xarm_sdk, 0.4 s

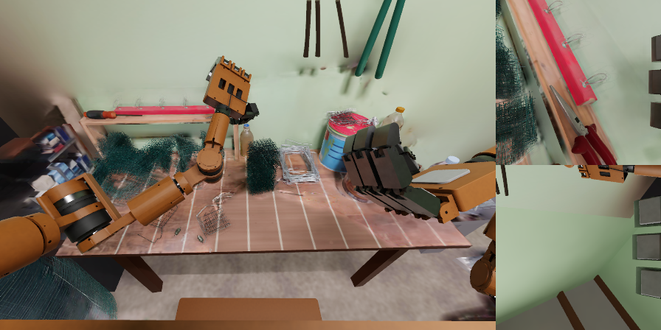R 419 -263 399, 78 31 54, 61 -55 -57, 70, tips -134 -46 137, -172 -125 131, -150 -155 129, -126 -181 116. L 750 81 283, 32 43 -84, 63 56 53, 94, tips -130 48 138, -187 154 122, -163 184 121, -133 206 109. Base. Head 0 43. Camera 84 2 627, 73 0 -68, 0 -100 0
right.set_servo_cartesian([418.8, -262.5, 399.3, -46.6, -38.2, -98.9])
right.set_gripper_position(525)
right.move_thumb(-133.9, -45.9, 136.5)
right.move_index(-172.2, -125.1, 131.0)
right.move_middle(-150.1, -155.3, 128.8)
right.move_ring(-125.6, -180.8, 115.9)
left.set_servo_cartesian([750.4, 81.3, 282.7, 147.9, -5.1, 134.9])
left.set_gripper_position(663)
left.move_thumb(-130.3, 47.5, 138.3)
left.move_index(-187.0, 153.9, 121.7)
left.move_middle(-162.5, 183.6, 120.6)
left.move_ring(-133.2, 206.2, 109.3)
base.move(0.0, 0.0, 0.0)
head.move(0.0, 43.0)

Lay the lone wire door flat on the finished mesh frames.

right.set_servo_cartesian([418.8, -262.6, 399.4, -46.6, -38.2, -98.9])
right.set_gripper_position(520)
right.move_thumb(-134.3, -46.5, 135.9)
right.move_middle(-150.3, -155.4, 128.7)
right.move_ring(-125.9, -181.0, 115.8)
left.set_servo_cartesian([747.5, 80.8, 285.3, 148.2, -4.9, 135.1])
left.set_gripper_position(659)
left.move_index(-187.4, 154.3, 121.4)
left.move_middle(-162.6, 183.7, 120.5)
left.move_ring(-133.4, 206.4, 109.1)
